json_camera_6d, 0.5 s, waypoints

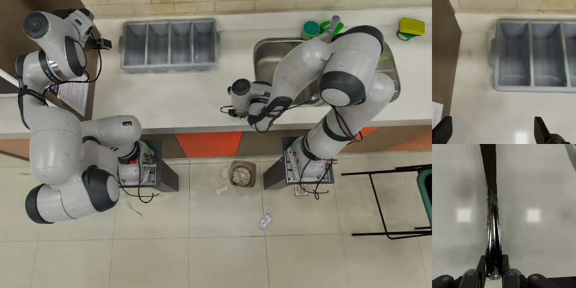R 134 -139 1287, 12 20 97, 99 -7 -11, 20. L -466 -376 1000, 0 -20 98, 100 -4 -1, 89. Camera 1241, -1 -26 -96
{"right": {"position": [0.134, -0.139, 1.287], "rotation": [-0.044, -0.977, 0.208, 0.992, -0.068, -0.106], "gripper": 0.020}, "left": {"position": [-0.466, -0.376, 1.000], "rotation": [-0.045, -0.978, -0.204, 0.999, -0.044, -0.009], "gripper": 0.089}}

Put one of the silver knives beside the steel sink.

{"right": {"position": [0.132, -0.136, 1.300], "rotation": [-0.041, -0.977, 0.209, 0.992, -0.064, -0.106], "gripper": 0.000}, "left": {"position": [-0.466, -0.376, 1.000], "rotation": [-0.045, -0.978, -0.204, 0.999, -0.044, -0.009], "gripper": 0.089}}
